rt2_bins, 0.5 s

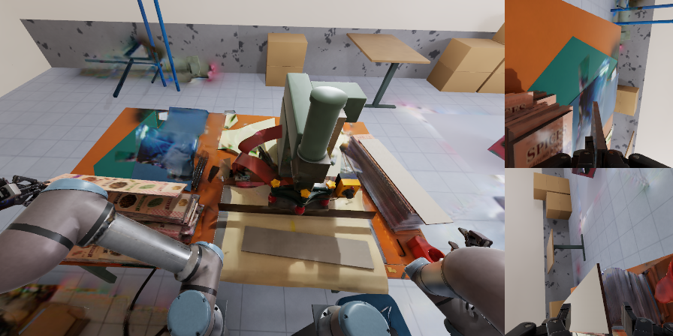R 258 -639 236, 88 -30 -38, -36 13 -93, 57. L 406 909 248, 85 -29 -45, 47 0 88, 8. Camera -87 72 920, 68 1 -73, 4 -100 2

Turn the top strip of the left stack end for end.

0 128 128 128 128 128 128 88 127 133 125 127 122 124 255
